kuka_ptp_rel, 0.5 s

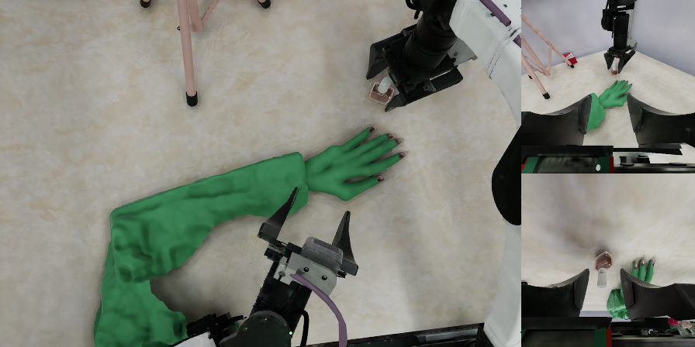R joints 4 135 116 -71 0 77, 444 -244 41, -3 0 -100, -96 -29 3, 60. L joints -73 108 39 75 -42 5, 240 -87 149, 85 -52 5, -52 -85 -2, 71. Camera 147 9 767, 24 -4 -97, -12 -99 1

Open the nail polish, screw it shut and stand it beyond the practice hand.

R: PTP_REL {A1 -0.01, A2 0.72, A3 13.58, A4 -12.89, A5 0.00, A6 -0.01}
R: GRIP(60.8)
L: GRIP(72.1)
